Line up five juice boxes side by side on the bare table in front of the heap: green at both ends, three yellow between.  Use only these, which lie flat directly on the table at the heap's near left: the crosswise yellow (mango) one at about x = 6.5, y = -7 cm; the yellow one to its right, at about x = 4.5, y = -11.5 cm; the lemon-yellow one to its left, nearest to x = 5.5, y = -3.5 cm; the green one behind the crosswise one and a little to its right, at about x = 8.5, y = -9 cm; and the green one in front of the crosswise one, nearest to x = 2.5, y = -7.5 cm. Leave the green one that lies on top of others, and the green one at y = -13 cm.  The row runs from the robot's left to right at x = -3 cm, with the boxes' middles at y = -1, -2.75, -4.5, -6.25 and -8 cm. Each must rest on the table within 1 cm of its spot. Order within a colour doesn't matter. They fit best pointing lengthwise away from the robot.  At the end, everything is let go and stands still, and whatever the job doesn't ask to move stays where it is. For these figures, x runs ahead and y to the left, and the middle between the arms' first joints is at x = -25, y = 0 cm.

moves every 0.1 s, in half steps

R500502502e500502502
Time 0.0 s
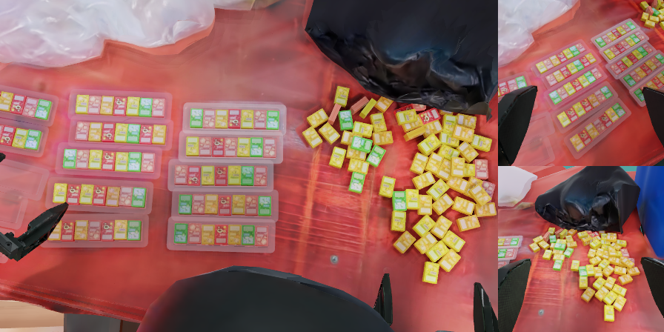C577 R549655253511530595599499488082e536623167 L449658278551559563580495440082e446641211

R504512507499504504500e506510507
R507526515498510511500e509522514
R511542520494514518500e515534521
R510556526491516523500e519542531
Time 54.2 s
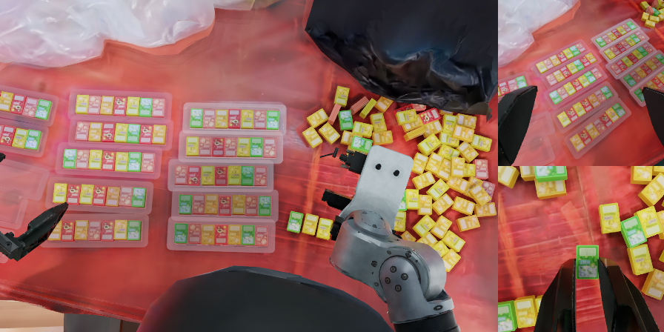C577 R541694277519589541593498463014e550645219 L449658278550559563580495440082e446641211

R483498463500484502504
R487500468500486502500
R491500477500492502490
R494504481498492500490
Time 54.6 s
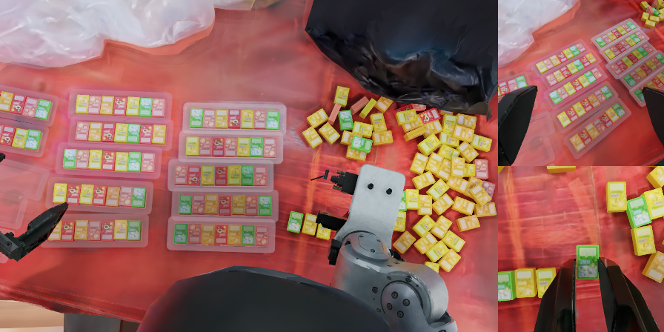C577 R539694273515589543595499470014e551645215 L449658278550559563580495440082e446641211

R496508480498494500504
R497512478498494500500
R497512478498494500490
R498510482500494500490
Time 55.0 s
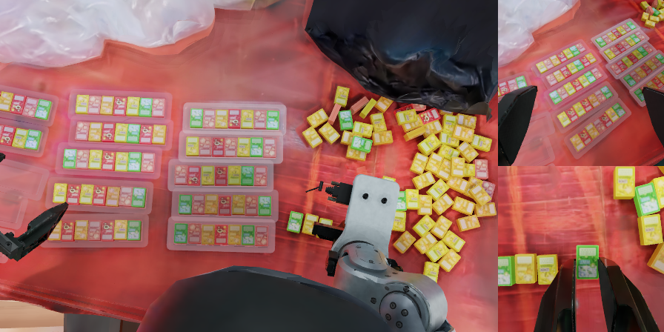C577 R538695270512589543597499474014e552645213 L449658278550559563580495440082e446641211

R500508484500496500504
R502506489
R502504491498500500490
R503504493
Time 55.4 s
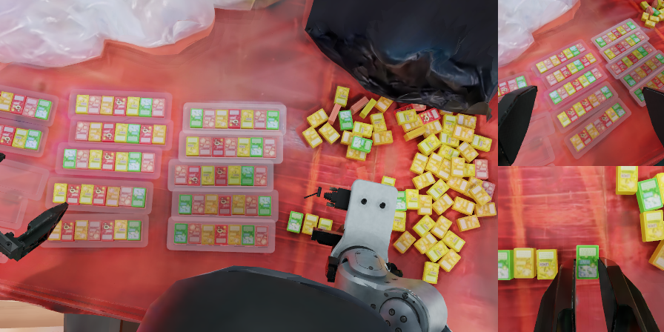C577 R537696269511589544597500476014e552645212 L449658278550559563580495440082e446641211

R503504493498500498504
R503504493
R503504493498500498490
R503504493
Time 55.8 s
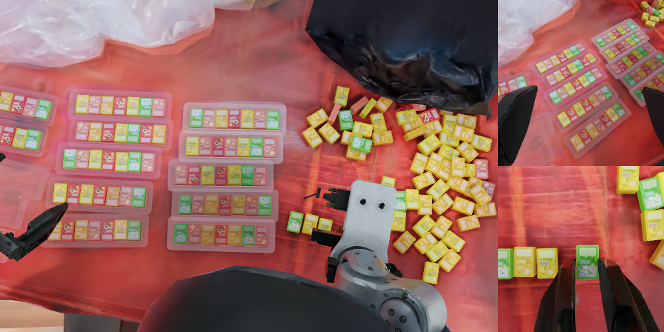C577 R537696269511589544597500476014e552645212 L449658278550559563580495440082e446641211

R503504493498500500504
R503502493
R503502493498502500490
R503502493
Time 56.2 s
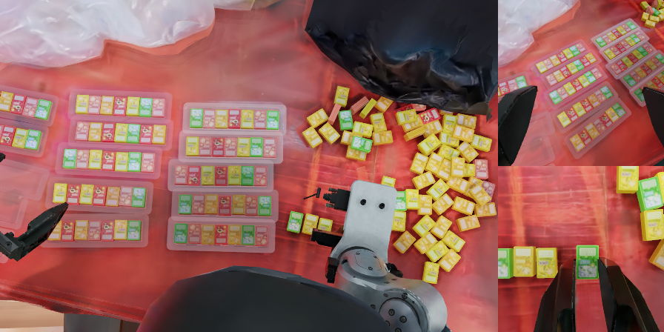C577 R537696269511589544597499476014e552645212 L449658278550559563580495440082e446641211

R503502495498502500504
R503502495
R505508493500500500490
R506514492
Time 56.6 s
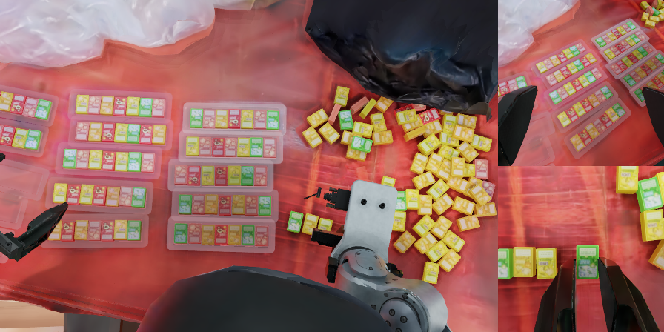C577 R537696269511589544597500476014e553645212 L449658278550559563580495440082e446641211

R506514490498500500504
R508518488
R506520488498500498490
R506518490
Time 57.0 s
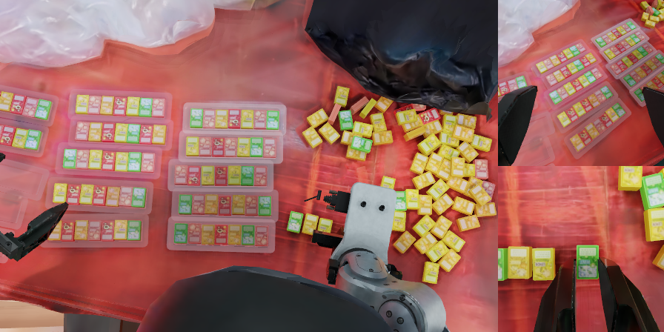C577 R537698269511589545597500477014e553645212 L449658278550559563580495440082e446641211

R506516490498500498504
R506512488
R504510491496500499490
R504506491
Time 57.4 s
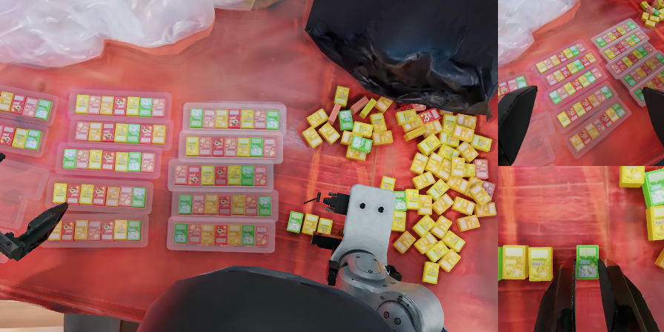C577 R538699268511589544597499478014e553645212 L449658278550559563580495440082e446641211

R504506491498502498504
R503504493
R503504493498502500490
R502504491
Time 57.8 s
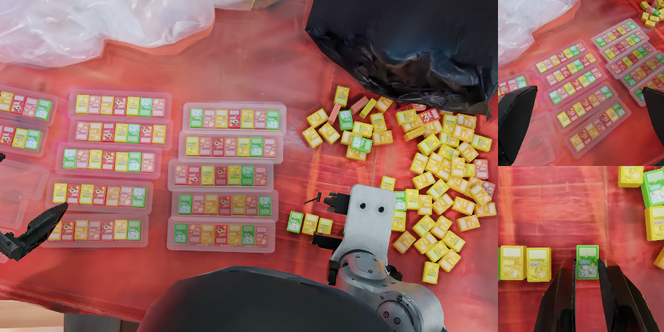C577 R538699269511589544597499477014e553645212 L449658278550559563580495440082e446641211

R502504491498500500504
R502504491
R503504493498500500490
R502504491
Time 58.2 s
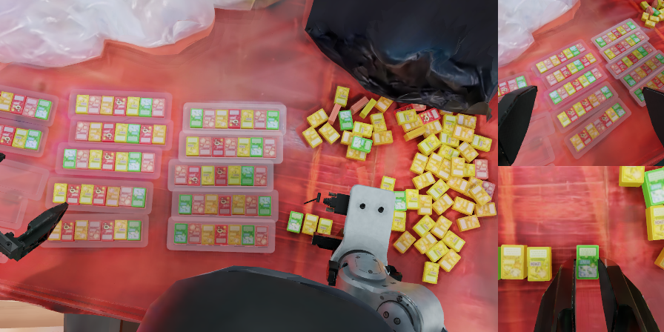C577 R538699268511589544597499478014e553645212 L449658278550559563580495440082e446641211

R502504491498502500504
R502504491
R503504493498502500490
R503504493498502500520
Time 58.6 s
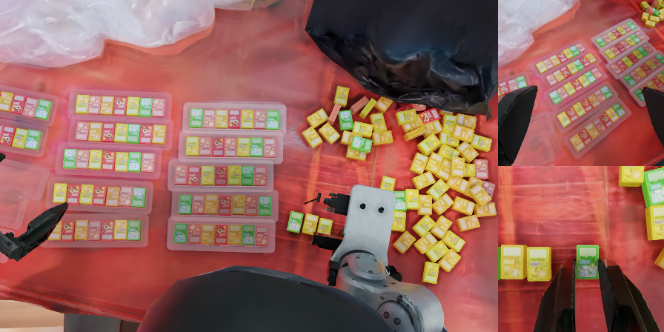C577 R538700268511589544597499478017e553645212 L449658278550559563580495440082e446641211

R502504491498500500520
R502504491498500500514
R502504491
R503504493
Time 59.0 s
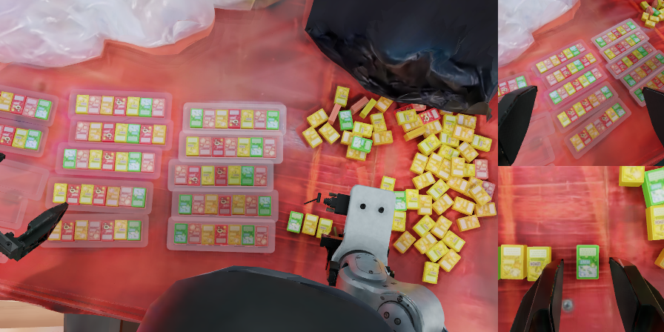C577 R538700268511589544597499478033e553645212 L449658278550559563580495440082e446641211

R503504493
R503502493
R503490493
R501478494
R503476497498490498500
R504480499494478499500
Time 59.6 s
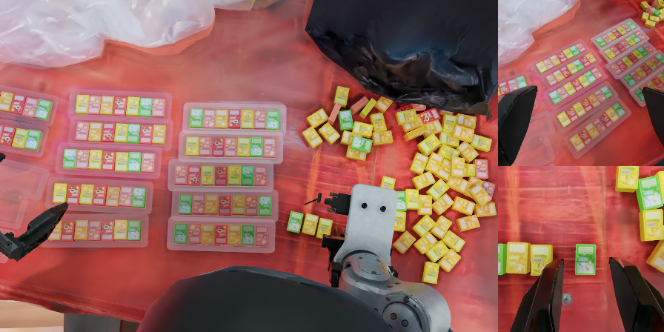C577 R538696268510589544598498482033e554644212 L449658278550559563580495440082e446641211

R507484505493466497500
R504486507492460500500
R506488509491456498500
R506492509491454498500
